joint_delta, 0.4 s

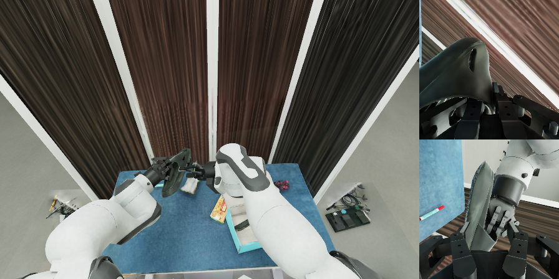R joints -6 -13 28 -134 92 126 100, 477 111 402, 19 90 -38, -10 41 91, 51. L joints -3 -14 9 -148 -126 128 -32, 566 186 371, 82 -57 -8, 43 52 73, 8. Camera -42 -16 1154, 69 3 -73, 3 -100 -2

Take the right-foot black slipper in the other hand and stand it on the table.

R467497461481380413449501 L544514548494571457524492
